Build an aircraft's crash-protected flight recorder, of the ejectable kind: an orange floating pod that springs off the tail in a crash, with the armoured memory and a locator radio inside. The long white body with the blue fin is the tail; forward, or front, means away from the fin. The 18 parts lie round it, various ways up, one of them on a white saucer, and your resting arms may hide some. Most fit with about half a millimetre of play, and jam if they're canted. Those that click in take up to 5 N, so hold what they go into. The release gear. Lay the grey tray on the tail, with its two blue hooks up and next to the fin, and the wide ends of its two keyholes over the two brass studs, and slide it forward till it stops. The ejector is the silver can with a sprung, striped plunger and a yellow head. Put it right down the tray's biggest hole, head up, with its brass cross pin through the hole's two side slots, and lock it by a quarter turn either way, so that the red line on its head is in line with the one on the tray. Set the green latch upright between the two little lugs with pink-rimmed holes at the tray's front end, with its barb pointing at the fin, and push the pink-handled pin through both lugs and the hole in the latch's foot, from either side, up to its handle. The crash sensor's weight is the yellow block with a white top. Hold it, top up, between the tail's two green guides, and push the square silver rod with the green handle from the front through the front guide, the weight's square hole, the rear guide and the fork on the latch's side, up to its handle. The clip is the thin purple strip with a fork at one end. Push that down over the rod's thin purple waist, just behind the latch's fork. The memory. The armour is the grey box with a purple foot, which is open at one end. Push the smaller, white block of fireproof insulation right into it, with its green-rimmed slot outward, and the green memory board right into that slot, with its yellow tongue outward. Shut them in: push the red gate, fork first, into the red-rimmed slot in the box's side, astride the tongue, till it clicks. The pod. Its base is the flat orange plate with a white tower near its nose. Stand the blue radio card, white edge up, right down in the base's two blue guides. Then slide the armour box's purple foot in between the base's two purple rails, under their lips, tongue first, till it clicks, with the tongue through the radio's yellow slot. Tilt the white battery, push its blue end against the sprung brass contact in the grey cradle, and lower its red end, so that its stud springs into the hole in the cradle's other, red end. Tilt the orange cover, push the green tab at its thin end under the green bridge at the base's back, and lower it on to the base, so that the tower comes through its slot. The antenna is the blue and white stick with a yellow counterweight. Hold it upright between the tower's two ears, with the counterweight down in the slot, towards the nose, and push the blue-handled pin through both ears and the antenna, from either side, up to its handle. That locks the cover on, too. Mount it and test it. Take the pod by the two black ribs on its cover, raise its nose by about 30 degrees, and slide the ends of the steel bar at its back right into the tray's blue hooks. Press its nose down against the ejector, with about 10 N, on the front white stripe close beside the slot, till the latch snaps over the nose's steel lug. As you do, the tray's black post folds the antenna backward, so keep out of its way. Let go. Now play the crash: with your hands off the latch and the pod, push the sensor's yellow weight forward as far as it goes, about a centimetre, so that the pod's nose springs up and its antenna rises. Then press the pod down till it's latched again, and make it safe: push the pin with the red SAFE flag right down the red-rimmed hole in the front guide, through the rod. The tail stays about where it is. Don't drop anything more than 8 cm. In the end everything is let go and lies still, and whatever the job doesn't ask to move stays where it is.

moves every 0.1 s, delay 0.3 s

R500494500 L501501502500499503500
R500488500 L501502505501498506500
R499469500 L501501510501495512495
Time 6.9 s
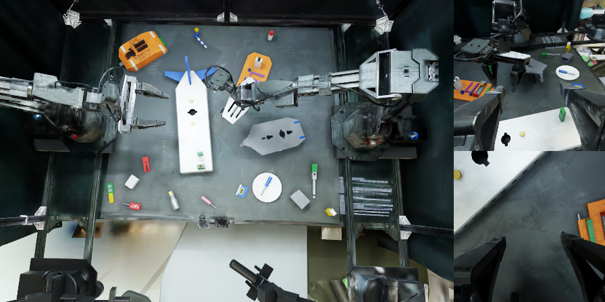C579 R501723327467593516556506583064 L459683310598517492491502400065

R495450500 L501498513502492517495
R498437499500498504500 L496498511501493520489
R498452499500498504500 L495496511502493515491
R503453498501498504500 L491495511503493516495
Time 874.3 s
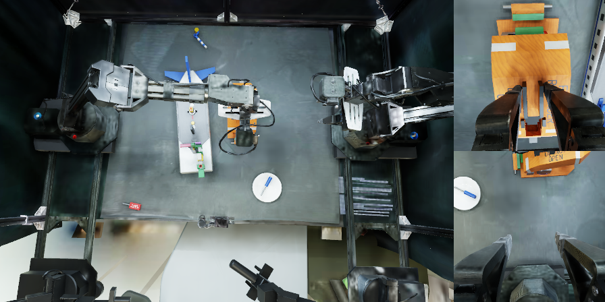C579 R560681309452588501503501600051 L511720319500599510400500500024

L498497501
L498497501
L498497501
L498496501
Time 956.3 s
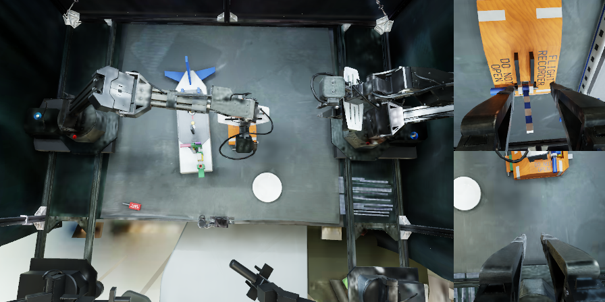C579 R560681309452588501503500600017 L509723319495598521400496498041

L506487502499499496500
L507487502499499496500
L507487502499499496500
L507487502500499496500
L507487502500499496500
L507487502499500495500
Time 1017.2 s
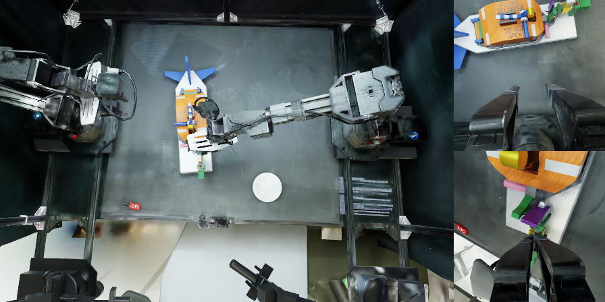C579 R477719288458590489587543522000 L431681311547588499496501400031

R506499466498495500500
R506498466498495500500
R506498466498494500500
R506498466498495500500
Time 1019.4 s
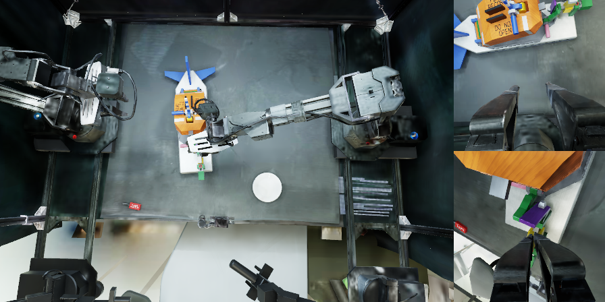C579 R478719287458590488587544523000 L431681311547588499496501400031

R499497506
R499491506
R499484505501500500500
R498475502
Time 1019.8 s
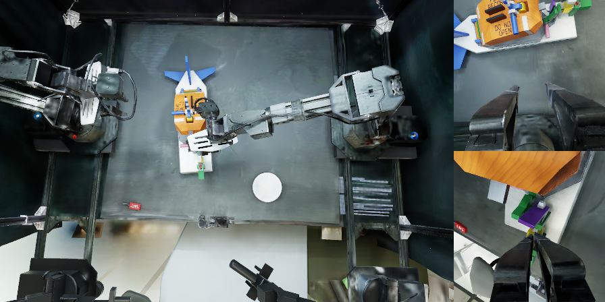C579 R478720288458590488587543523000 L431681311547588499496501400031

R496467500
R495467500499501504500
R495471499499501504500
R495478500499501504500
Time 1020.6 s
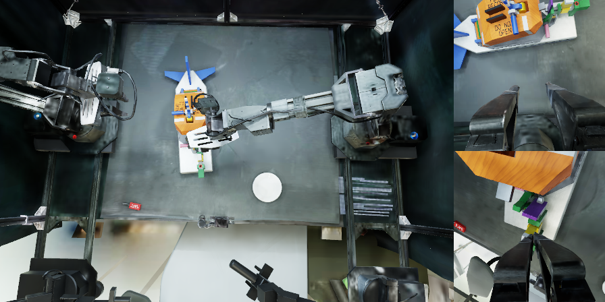C579 R479715290462592489588540524000 L431681311547588499496501400031

R495482500499501504500
R495482499499501504500
R495482498499501504500
R495482500499501504500
R495482500499501504500
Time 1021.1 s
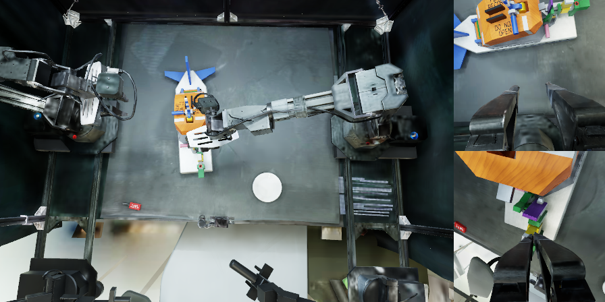C579 R479715290462592489589540524000 L431681311547588499496501400031

R495482499500501504500
R495482499500501504500
R495482500500500504500
R495481499499500504500
R495481499499501504500
R495481498499500504500
R495481499500500504500
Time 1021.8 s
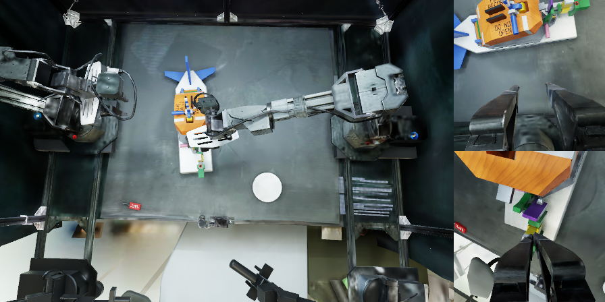C579 R479715290462592489589540523000 L431681311547588499496501400031

R495482499500500504500
R495482500500500504500
R495482499499501504500
R495482498499500504500
R495482498499500504500
R495482499500500504500
R495482499500500504500
R495482500500500504500
R495482500500500504500
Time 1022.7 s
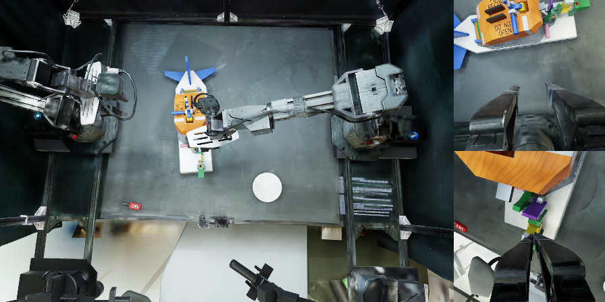C579 R479715290462592488589540523000 L431681311547588499496501400031

R495482499500500504500
R494477502499500505500
R494473503499500505500
R492465518498500508500
R489457532496500512500
R488456548495501516500
R489461556495503518500
R493476544497503515500
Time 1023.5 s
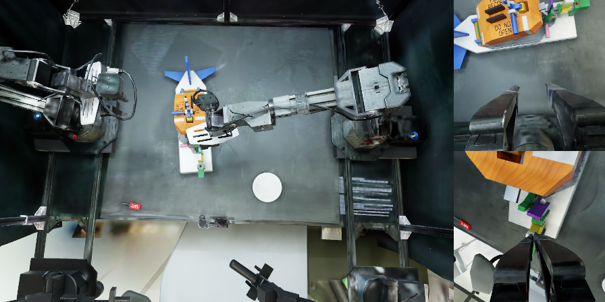C579 R478711292459590487587543524000 L431681311547588499496501400031

R495488529498503511500
R498494510499501507500
R499494500500500504500
R499492498
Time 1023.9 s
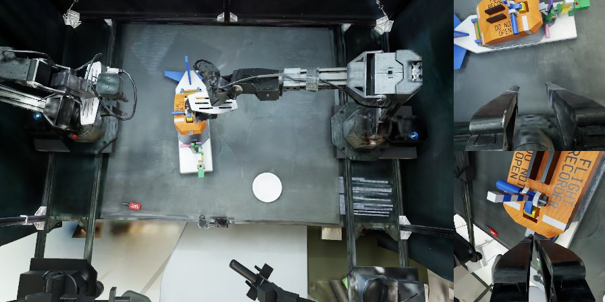C579 R475703310444582484579558520000 L431681311547588499496501400031

R499489497
R500490498
R500490498
R499489498
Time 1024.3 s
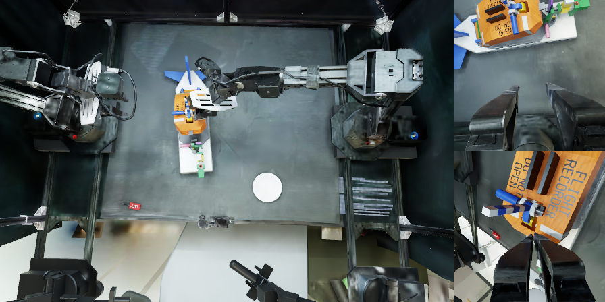C579 R475704312442580484578560519000 L431681311547588499496501400031

R499489498
R499489498
R499489498
R499489498
R499490498
R499489498
R500490499
R499492499
R499496498
R499498498
R500498499
R500498499
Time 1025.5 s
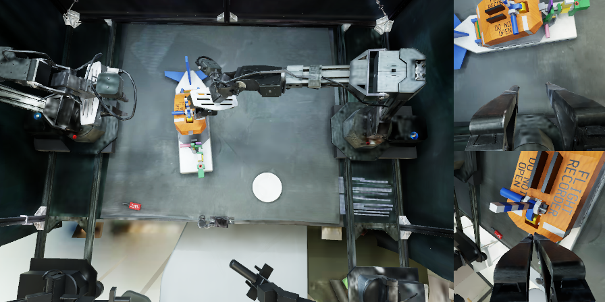C579 R475703312441579484577561519000 L431681311547588499496501400031

R500498499
R500498499
R500498499
R500498499
R499499499
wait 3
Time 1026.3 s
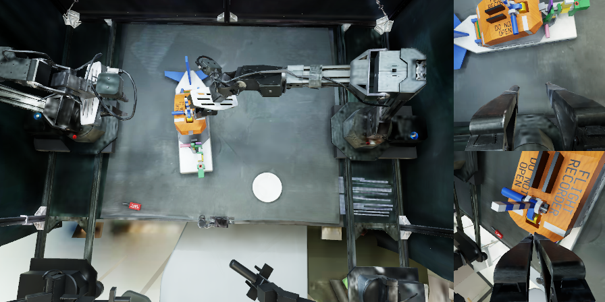C579 R475702312441579484576561519000 L431681311547588499496501400031

R499504499
R499510499
R499513499
R501519499
R501519499
R501519499
R502522496499500497500
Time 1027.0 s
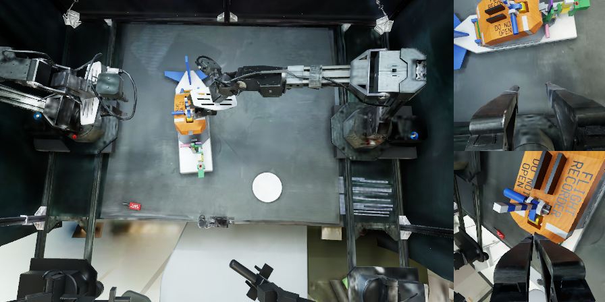C579 R474702312439578484575563520000 L431681311547588499496501400031

R504525493499499496500
R504526491500499496500
R503526491500499496500
R503525492500500497500
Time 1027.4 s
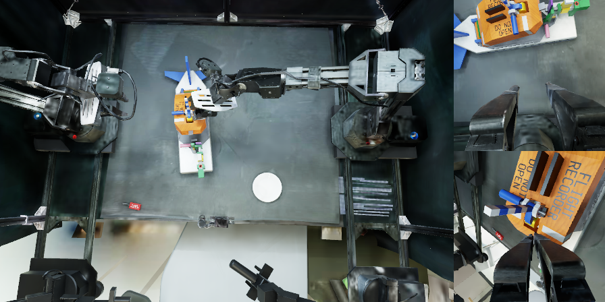C579 R474705312439577484575563520000 L431681311547588499496501400031

R503526493499500497500
R504528493499500496500
R504528493499500496500
R504529493500499496500
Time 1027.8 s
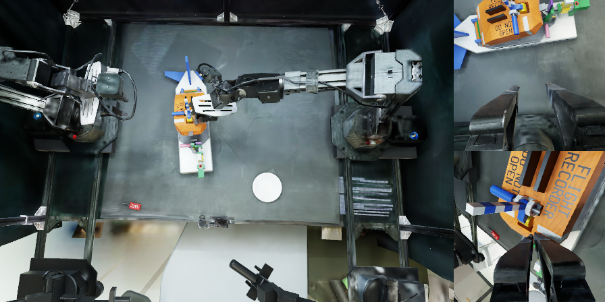C579 R474709309439578484575563520000 L431681311547588499496501400031

R504529493500499496500
R504525495500500496500
R505524497500500496500
R505524497500500496500
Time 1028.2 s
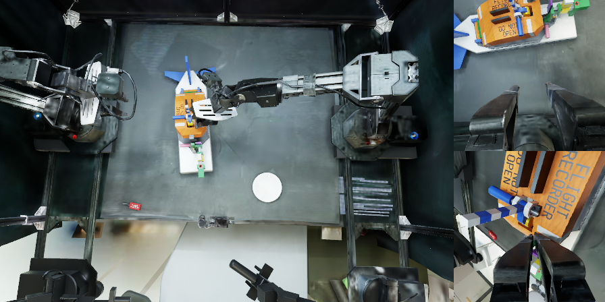C579 R474713307439577484575563520000 L431681311547588499496501400031

R505526497500500496500
R505525497500499496500
R506525498500499495500
R506524498500500495500
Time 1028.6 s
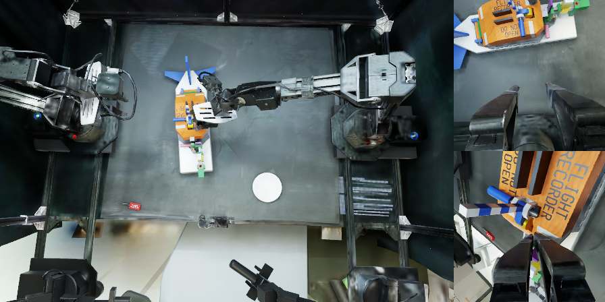C579 R474715306439577484575563520000 L431681311547588499496501400031

R506523499500500495500
R506521500500500496500
R506519500499500496500
R505517500499500496500
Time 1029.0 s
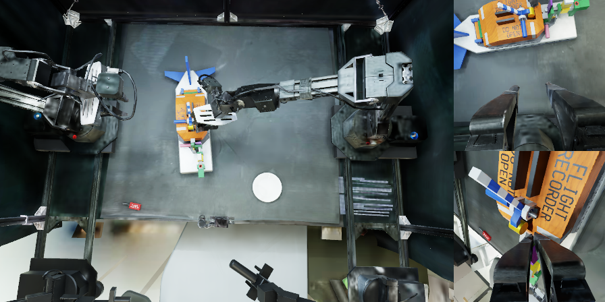C579 R474718305440578483575563521000 L431681311547588499496501400031

R505517501500500496500
R506518501500500496500
R505517501500500496500
R505517501500500496500
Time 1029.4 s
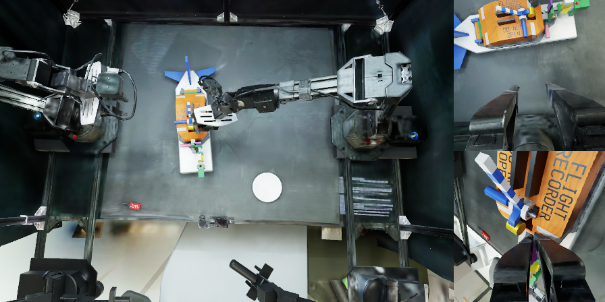C579 R475718305440578483575563521000 L431681311547588499496501400031

R505517501500500496500
R505517501500500496500
R505517501500500496500
R505517501500500496500
R505515501500500496500
R504510501
R504510502
R504509502
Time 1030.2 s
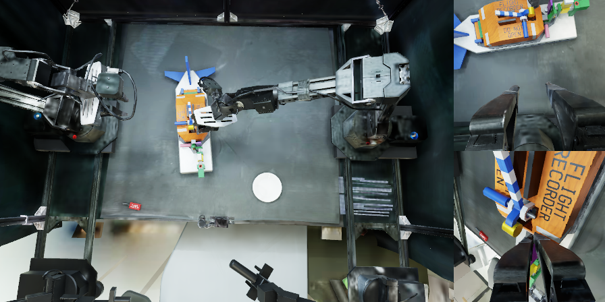C579 R475720305440578483576562521000 L431681311547588499496501400031

R503508502
R503507502
R503507502
R503507502
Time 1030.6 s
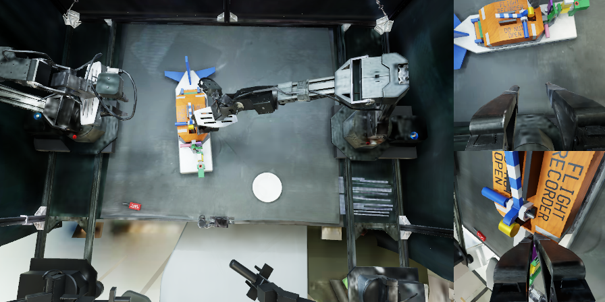C579 R475721304441579483576561521000 L431681311547588499496501400031

R503507502
R502505502
R502503502
R501502502
R501502502
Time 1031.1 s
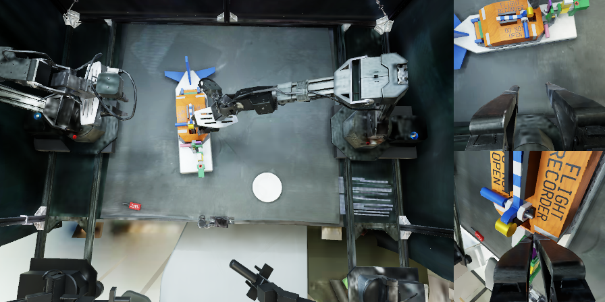C579 R475722304442580483577561522000 L431681311547588499496501400031

R501502502
R501502502
R501502502
R500501502
R500500503
R499499503500501501500
R499498503
R499496503
R498494504500502501500
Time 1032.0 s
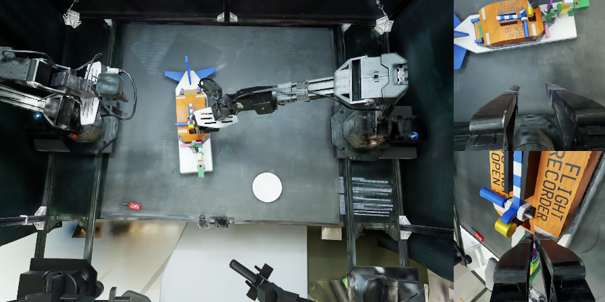C579 R475722304442580483577560521000 L431681311547588499496501400031

R498493504
R498489506500501502500
R497485506
R497479508
R496472509501501503500
R494465508500501504500
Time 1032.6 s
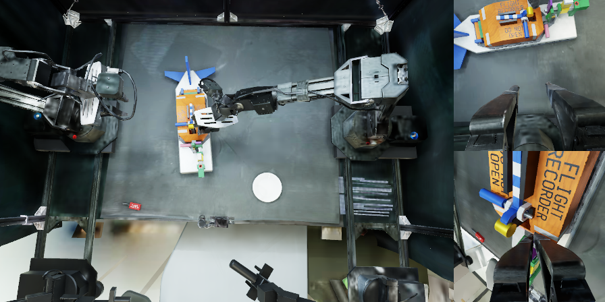C579 R476722304442580483577560520000 L431681311547588499496501400031

R493461507500501505500
R491462504500501506500
R492466501500501506500
R492472500500501505500
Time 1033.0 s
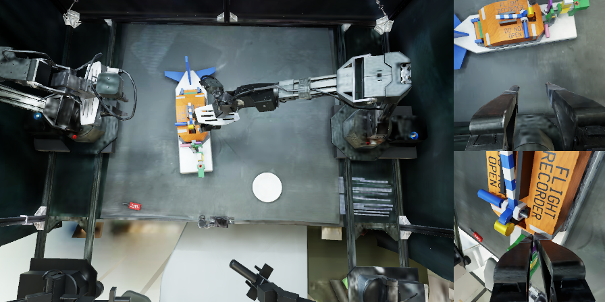C579 R477719306445582483579558520000 L431681311547588499496501400031

R492475500500500505500
R492476500500500506500
R492476500500500506500
R491476500500500506500
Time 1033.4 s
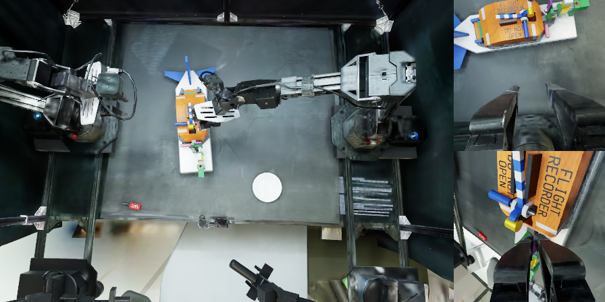C579 R477716307444582483579558520000 L431681311547588499496501400031

R492478500500500505500
R492477500500500506500
R492477500500500506500
R492477501501500506500
